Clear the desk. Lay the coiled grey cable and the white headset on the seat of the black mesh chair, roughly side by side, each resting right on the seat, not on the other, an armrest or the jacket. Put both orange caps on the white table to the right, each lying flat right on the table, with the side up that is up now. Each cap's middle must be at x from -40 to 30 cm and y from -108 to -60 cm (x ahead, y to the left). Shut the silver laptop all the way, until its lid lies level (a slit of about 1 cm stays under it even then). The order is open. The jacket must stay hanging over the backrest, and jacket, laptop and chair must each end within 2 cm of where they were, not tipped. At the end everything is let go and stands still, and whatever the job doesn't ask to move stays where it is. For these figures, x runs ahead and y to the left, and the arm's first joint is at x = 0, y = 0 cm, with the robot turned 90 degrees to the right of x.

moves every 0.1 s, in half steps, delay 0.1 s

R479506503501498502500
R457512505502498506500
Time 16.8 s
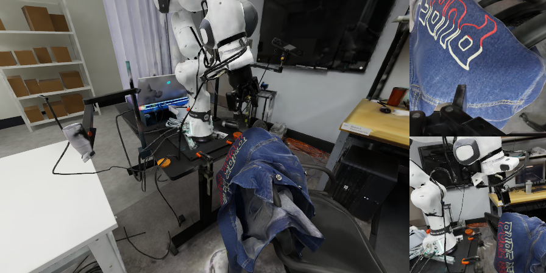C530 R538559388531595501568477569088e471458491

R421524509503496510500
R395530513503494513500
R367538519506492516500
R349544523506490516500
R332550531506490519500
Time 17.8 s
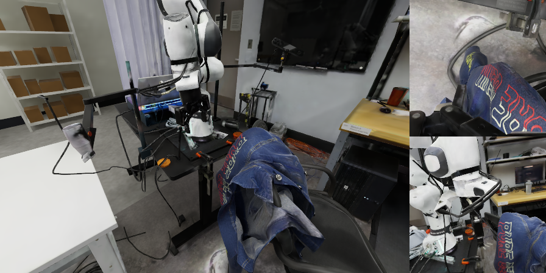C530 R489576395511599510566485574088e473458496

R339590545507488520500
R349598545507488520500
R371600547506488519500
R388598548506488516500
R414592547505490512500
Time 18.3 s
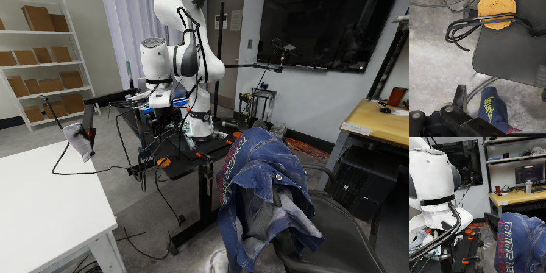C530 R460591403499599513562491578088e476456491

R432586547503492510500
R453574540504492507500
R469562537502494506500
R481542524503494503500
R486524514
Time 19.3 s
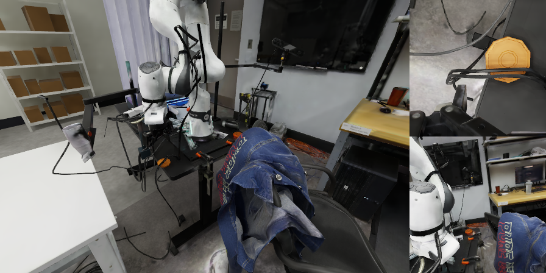C530 R450607412494599515559491580088e478454475

R495504504
R498502504
hold
hold
hold
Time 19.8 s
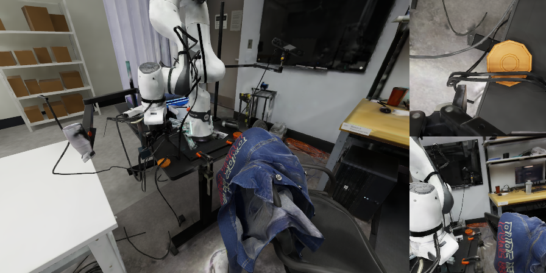C530 R449607412493599515558492581088e478454474

hold
R501526507
R500554516
R498580525500498500500
R496592529
R494584524505498503500
R489574518507498505500
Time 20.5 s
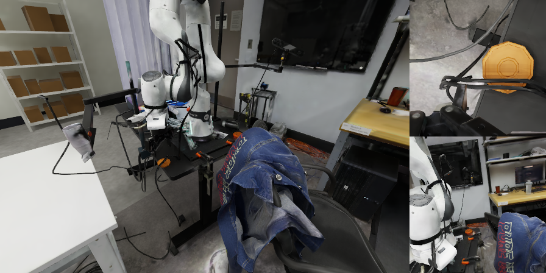C530 R450617415495599511558494581088e480455462

R492562509507498505500
R495552507505498503500
R494542505
R492528499
R490520495
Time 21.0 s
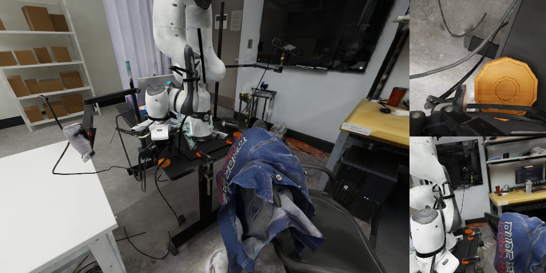C530 R449628419493599514556492582088e483460441

R492516494
R494516492
R495518494
R495520494
R494518492
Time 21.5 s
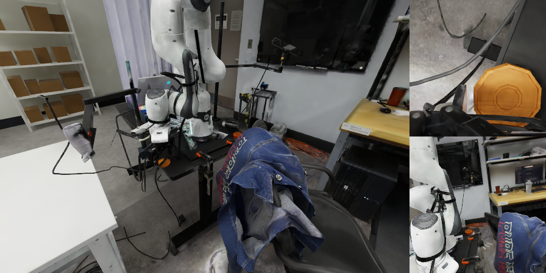C530 R449631419493599514556492582088e481463437

R494512492
R494508492
R495504491
R497502490
R497500490
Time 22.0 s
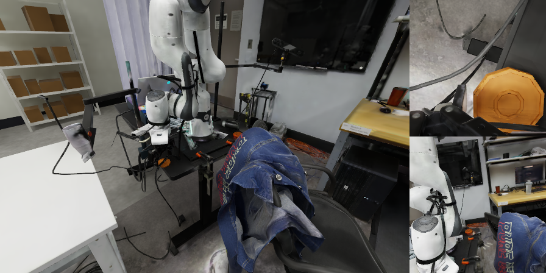C530 R448633420493599514556492582088e480464434

R498500491
R499500496
hold
hold
hold
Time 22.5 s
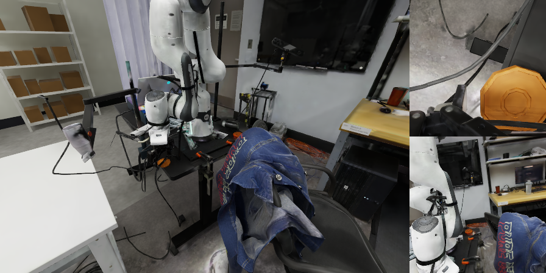C530 R448633418493599514557493582088e480464434

hold
R501500502502500499460
R500500500502500499460
R500500500500500500460
R500500500500500500460
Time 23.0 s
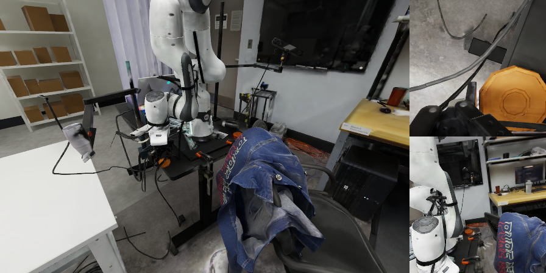C530 R448633418493599514557492582066e480465434

R500500500500500500460
R500500500500500500460
R500500500500500500460
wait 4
R494496508
R487494516
R478492524
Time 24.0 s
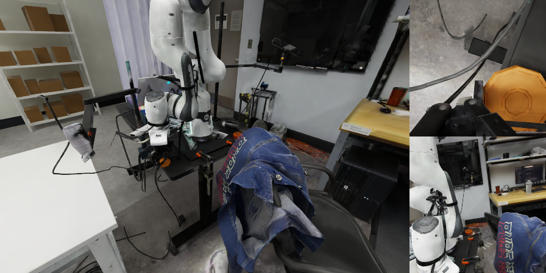C530 R448633418493599514557492582060e480465434

R470492533
R472490535
R476488534
R483476523
R488466513500498500490
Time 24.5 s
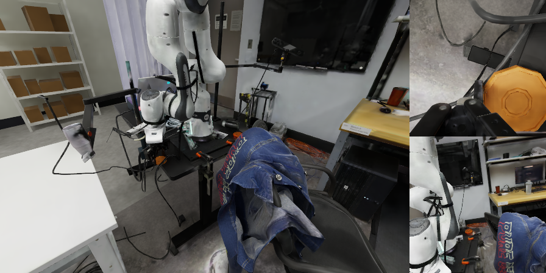C530 R442632423493599515557492581060e479464435

R496450501501498502490
R502436487
R512424468498502501490
R523418456497506500490
R536410438497514497490
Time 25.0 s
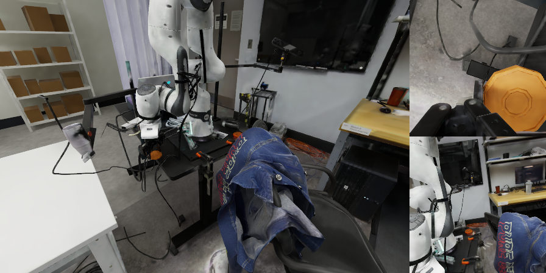C530 R436624424488597520557490582060e482460442

R544404423495522494490
R559394397492534491490
R564386377489542491490
R560362376489554493490e446500630
R556346381490562495490
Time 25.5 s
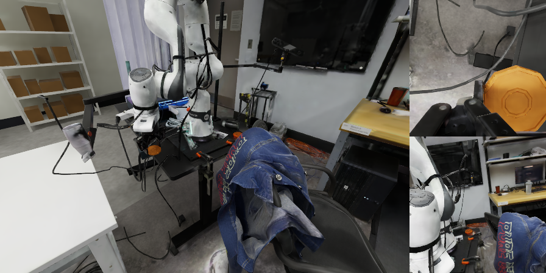C530 R442607409491597523570489571060e477455465

R545326404492570497490
R528312428493574498490
R512300456493578498490
R503294476492578499490
R492298491492582499490
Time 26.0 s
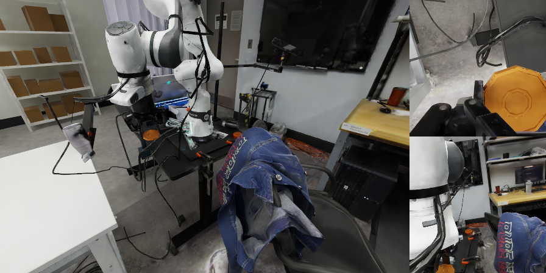C530 R448576393501597524593491535060e474455480

R484306500493586501490
R474326509494588502490
R464344513495588504490
R455368518497588503490
R450384522498588504490
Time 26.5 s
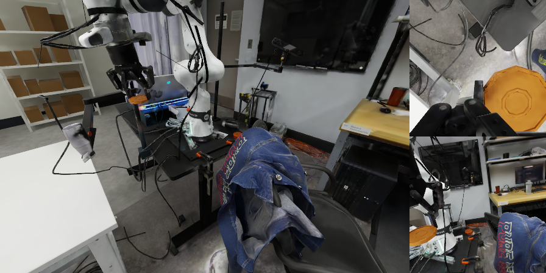C530 R444543392511598518598492483060e474457492

R447404524498582504490
R450418524498578504490
R455434525498568504490
R460444524500562503490
R467454523498552501490
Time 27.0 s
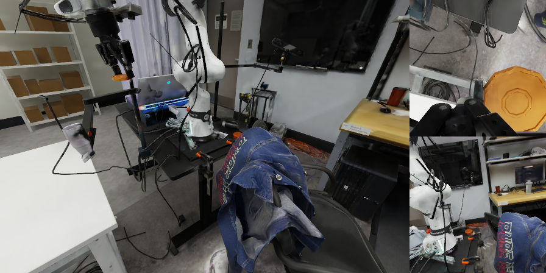C530 R434527395516598511580493440060e477457495

R470462520498544501490
R482474516498530501490
R490482513500520500490
R498488510500514500490
R499490508501510502490
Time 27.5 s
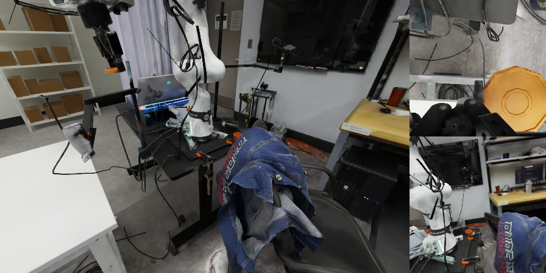C530 R430523397517598507567493426060e478457496

R499490508501510502490
R499490508501508502490
R498492507498506501490
R498494507
R500496506
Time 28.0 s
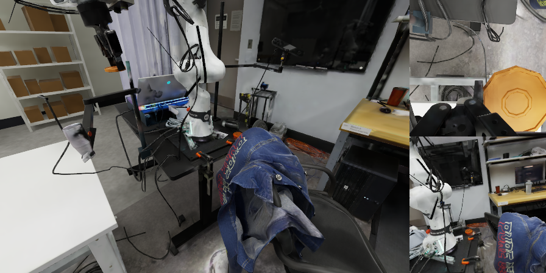C530 R430522397517598507564494424060e478457496

R501498504
hold
hold
R501504502
R501506502
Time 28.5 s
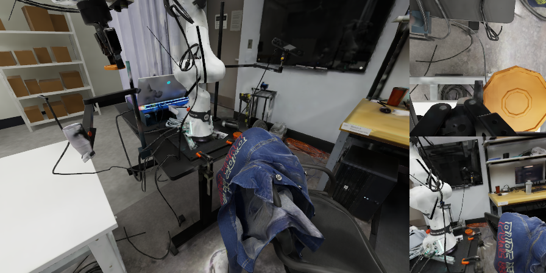C530 R430521398518598506564493423060e478457497

R501506502
R498504501
hold
hold
hold
hold
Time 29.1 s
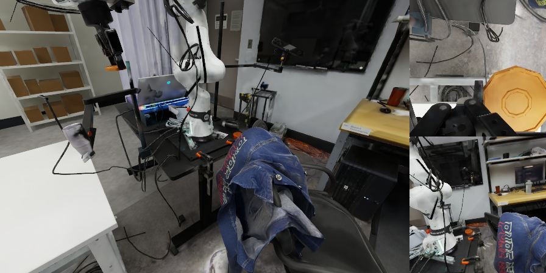C530 R430521398518598506564493424060e478458497

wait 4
R497500497501502502490e502498496
R488500495501506504490e507496489
R474498494502512509490e514492480
R457496492505520515490e524486466
R438496492508528519490e534480447
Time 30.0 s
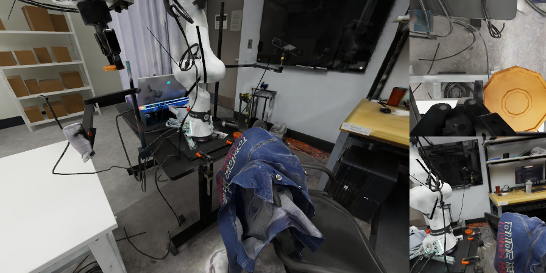C530 R428521398515599505562495421060e479457497

R417500489511534522490e539476425
R400508485516540525490e538472399
R381516481519544526490e531472376
R364526479522548526490e520476357
R350538481522550526490e501482344
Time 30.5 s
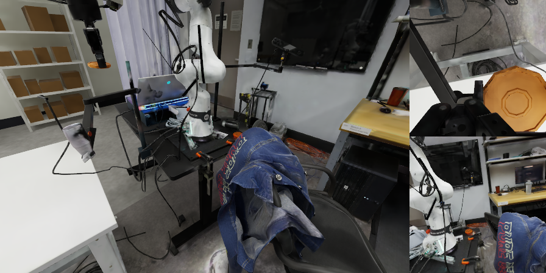C530 R415520398502600505542504409060e485455491

R338556486524552525490e480492338
R330574492523552520490e456502340
R325592502521554516490e430514347
R319612513518554511490e405528358
R315628524514554507490e382540374
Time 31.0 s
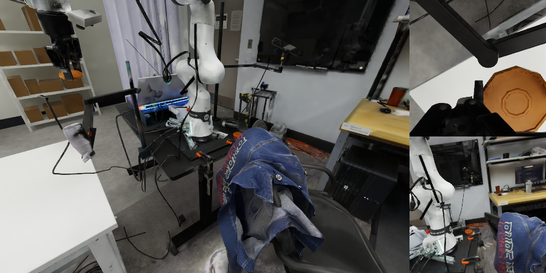C530 R389529398489598516508517402060e483454470

R316644536510554502490e364552396
R322658550504556499490e347564420
R326672561498556494490e334574450
R337678571492556491490e330582479
R349678579487556490490e332590507
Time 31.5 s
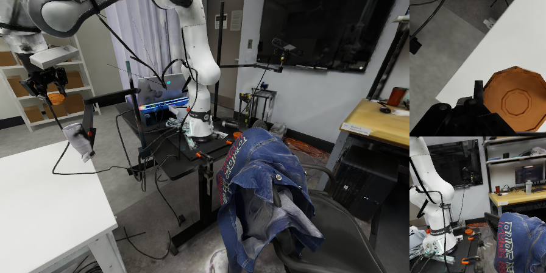C530 R359553408491597522472518406060e464460457

R360672583481558490490e339594533
R373664585475558490490e351598553
R384652589471556491490e364600571
R394640588468556490490e379598583
R405626586468554490490e395598590
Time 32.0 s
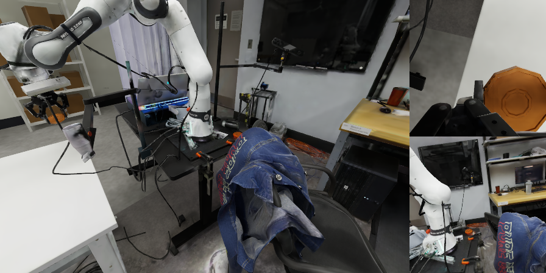C530 R337580425500599511441508420060e441473464

R414610581468552493490e410594592
R423596573468548493490e426590589
R432582566471542493490e439582583
R443570556474536494490e450574574
R454558542478530495490e460566561
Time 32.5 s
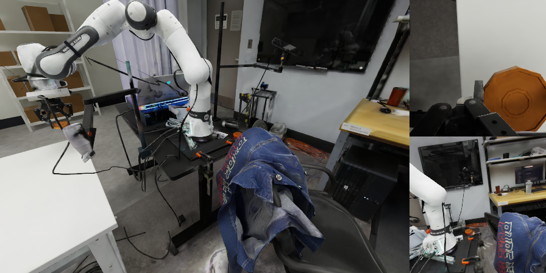C530 R324594441501600494420497440060e430484478

R468548527483522496490e470554544
R479542513488514495490e475544529
R487536506490508495490
R490534503493504495490
R493534504493504495490
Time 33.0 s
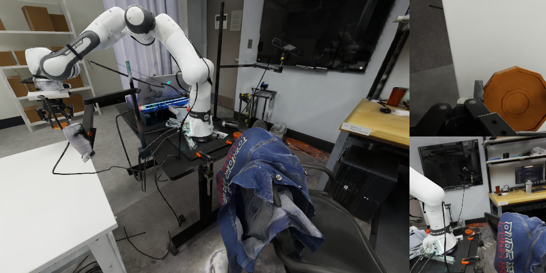C530 R320597445500599488415493448060e427488484

R492534506493504495490
R492534509495504494490
R494534508495504494490
R495528504495502494490
R498518501
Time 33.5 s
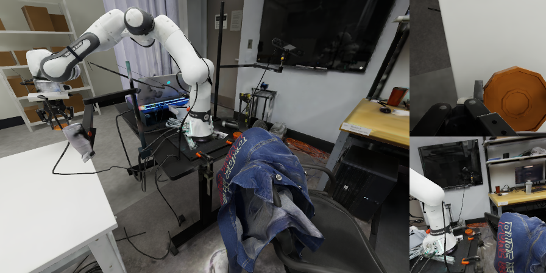C530 R318599446500599486414493450060e426490485

R502506499
R504496499
R506492498
R506492500
R507494502
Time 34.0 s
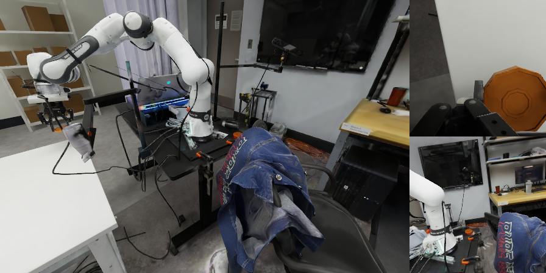C530 R318601445502599484413494451060e424493486

R507496505
R505496503
R505496503
R505496503
R505496503
R505522503
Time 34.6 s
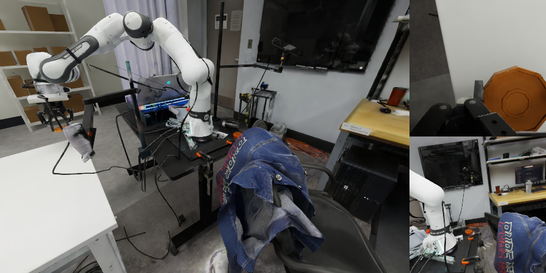C530 R318601445502599484414494450060e424493486

R505546503
R505580503
R499604498
R491618492
R487620488
